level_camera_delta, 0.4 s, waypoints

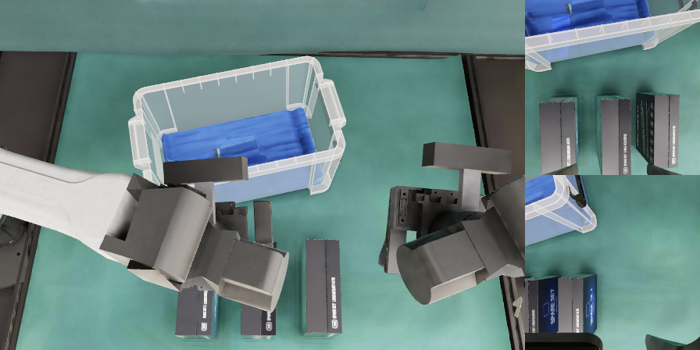R 192 609 126, -16 93 34, 98 18 -3, 74. L -35 622 114, 21 92 32, 98 -21 -2, 74. Camera 806, 0 93 38, 100 0 0

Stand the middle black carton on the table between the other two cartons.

R500500500500500500501 L496503502502499501499
